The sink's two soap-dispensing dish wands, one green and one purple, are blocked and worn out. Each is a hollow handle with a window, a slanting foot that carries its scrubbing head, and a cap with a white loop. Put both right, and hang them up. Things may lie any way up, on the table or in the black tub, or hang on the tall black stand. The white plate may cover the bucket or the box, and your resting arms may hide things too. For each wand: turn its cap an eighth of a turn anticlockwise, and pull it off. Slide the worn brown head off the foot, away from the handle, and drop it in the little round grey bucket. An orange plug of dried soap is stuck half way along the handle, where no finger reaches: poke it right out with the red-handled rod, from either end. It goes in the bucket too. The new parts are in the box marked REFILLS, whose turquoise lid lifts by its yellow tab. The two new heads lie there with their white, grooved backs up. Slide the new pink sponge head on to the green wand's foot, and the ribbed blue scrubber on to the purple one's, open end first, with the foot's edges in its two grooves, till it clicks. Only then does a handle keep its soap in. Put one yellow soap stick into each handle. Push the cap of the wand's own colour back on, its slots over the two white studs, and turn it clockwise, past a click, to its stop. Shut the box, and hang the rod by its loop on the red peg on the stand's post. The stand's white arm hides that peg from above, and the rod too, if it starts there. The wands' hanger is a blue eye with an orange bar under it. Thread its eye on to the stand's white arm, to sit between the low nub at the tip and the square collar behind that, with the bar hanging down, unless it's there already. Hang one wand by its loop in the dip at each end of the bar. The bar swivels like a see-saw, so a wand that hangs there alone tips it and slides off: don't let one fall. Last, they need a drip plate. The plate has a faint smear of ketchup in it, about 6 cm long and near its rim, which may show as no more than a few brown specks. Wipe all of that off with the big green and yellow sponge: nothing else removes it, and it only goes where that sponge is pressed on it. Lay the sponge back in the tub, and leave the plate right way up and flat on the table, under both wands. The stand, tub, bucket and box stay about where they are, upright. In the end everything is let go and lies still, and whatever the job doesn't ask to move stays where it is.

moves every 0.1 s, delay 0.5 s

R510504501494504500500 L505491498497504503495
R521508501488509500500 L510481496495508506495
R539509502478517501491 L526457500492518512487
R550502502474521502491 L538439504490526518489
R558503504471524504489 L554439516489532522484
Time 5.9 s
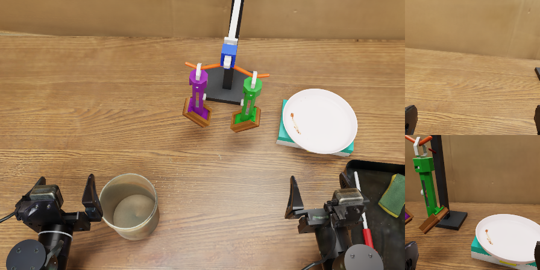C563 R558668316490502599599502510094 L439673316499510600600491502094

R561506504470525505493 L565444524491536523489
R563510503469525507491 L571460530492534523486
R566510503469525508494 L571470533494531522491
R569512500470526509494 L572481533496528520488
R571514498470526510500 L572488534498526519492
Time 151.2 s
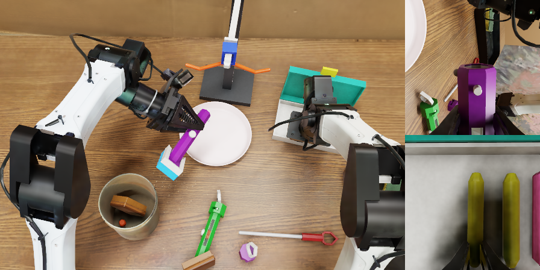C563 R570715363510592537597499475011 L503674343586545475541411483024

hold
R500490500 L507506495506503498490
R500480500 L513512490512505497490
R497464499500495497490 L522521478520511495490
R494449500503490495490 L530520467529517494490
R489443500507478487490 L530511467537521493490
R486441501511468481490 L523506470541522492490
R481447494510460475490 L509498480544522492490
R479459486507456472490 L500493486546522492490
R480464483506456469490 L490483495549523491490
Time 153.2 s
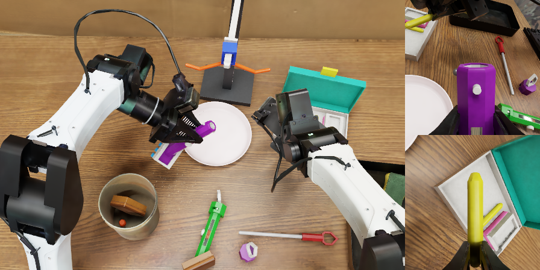C563 R557688349522579557556442559011 L503672339586546477485480403024

R462435476509469460490 L498502500
R458422483511474467490
R457413488512479473490
R461431495511487482490
R463457500508493489490
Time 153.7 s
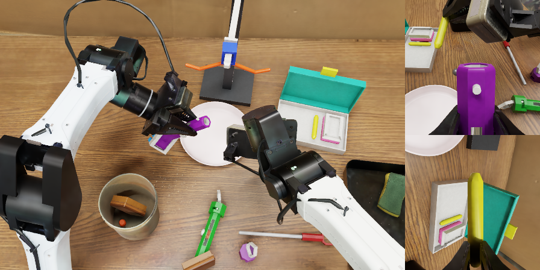C563 R543673341521565573490427568011 L502670341586546478476497403024

R473487501504498493490
R479499501504500497490
R488495500504501500490
R493489499505501503490
R495486498505501504490
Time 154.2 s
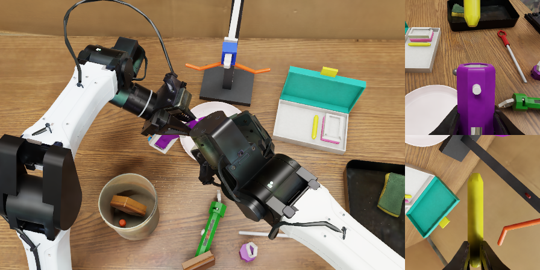C563 R525650337517553583443436552011 L501670341586546478475499403024

R495486497504500504490
R495487497504500504490
R495487497504500504490
R497487498503500504490
R498488499503500503490
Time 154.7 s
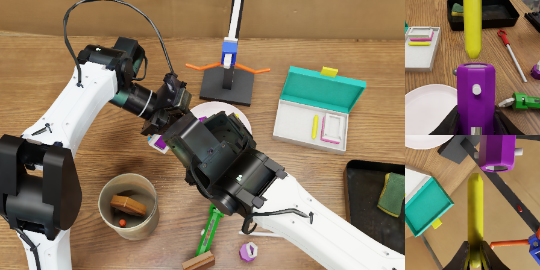C563 R519652338520552583437441552011 L501670341586546478475499403024

R500490499502500502490
R501494498
R501495499
R501496499
R501498499
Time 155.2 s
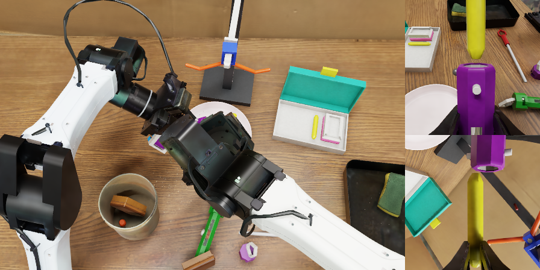C563 R518651338519550584438439550011 L501670341586546478475499403024

hold
hold
hold
hold
R500504501499500501490
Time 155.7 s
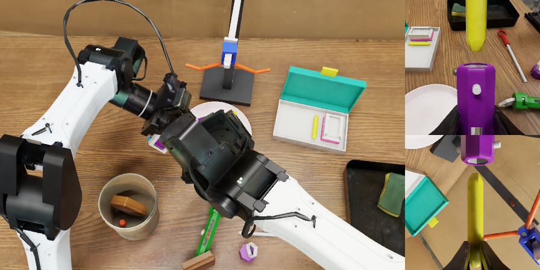C563 R518649338519549585439438549011 L501670341586546478475499403024

R500506503498501503490
R499506503498501502490
R499506502
R499506503
R500506503
R499506503
R499506502
R496508502
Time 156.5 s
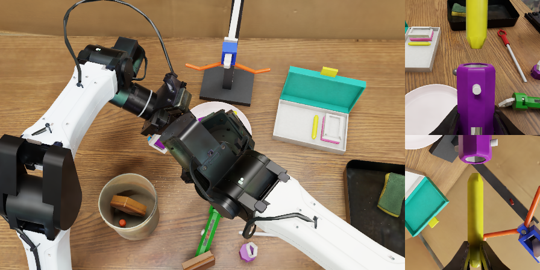C563 R518649338518549585441437550011 L501670341586546478475499403024

R493509501498499500490
R491512502
R490514503
R488515503
R487517502
R489514501
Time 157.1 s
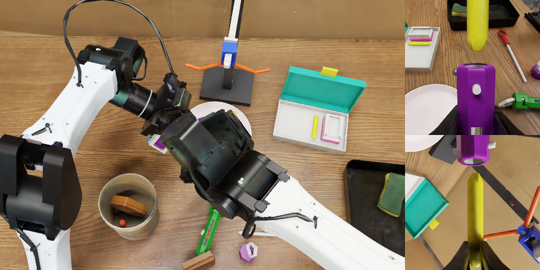C563 R517649338518550585441436550011 L501670341586546478475499403024

R490514501
R491513500
R491514500
R492512500
R492512501
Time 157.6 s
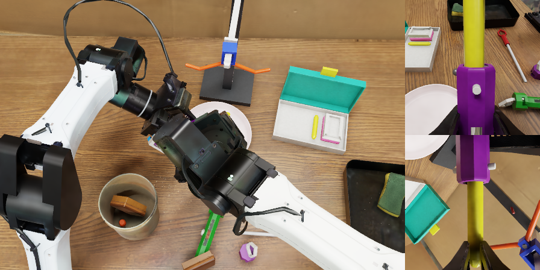C563 R515652339518551584442436550011 L501670341586547478475499403024

R492513500
R492512500
R494510500
R496509499
R497508499
